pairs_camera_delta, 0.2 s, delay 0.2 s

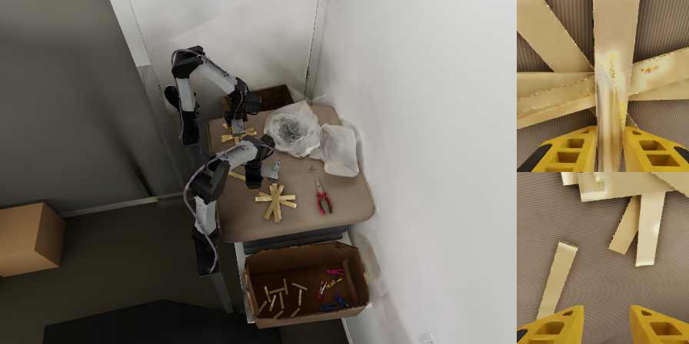R -17 44 1390, -1 56 83, 3 83 -56, 31. L -115 -209 1621, -15 56 82, -97 9 -24, 18. Camera 1262, 0 -54 -84

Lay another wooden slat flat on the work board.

R: position x=+35 y=+29 z=-45 rotation rx=+1.3 ry=-12.3 rz=-20.7 grip=+1 | L: position x=+22 y=-3 z=-55 rotation rx=-2.0 ry=-1.2 rz=-9.9 grip=-4
